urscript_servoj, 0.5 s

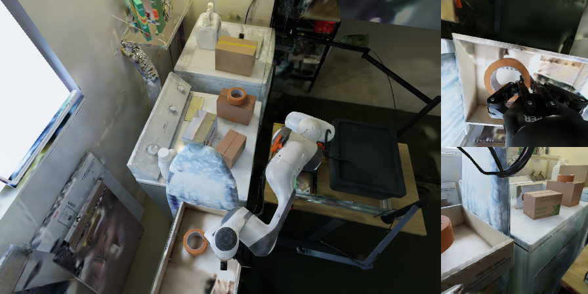R joints 76 45 -16 -56 11 101 53, 299 704 146, 0 2 -100, -17 99 2, 20. Camera 277 834 1257, 13 -50 -85, -97 -24 -1
servoj([1.3300, 0.7891, -0.2829, -0.9823, 0.1833, 1.7618, 0.9171])
rq_move(198)

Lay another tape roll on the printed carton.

servoj([1.3299, 0.8062, -0.2871, -0.9482, 0.1639, 1.7420, 0.9414])
rq_move(255)
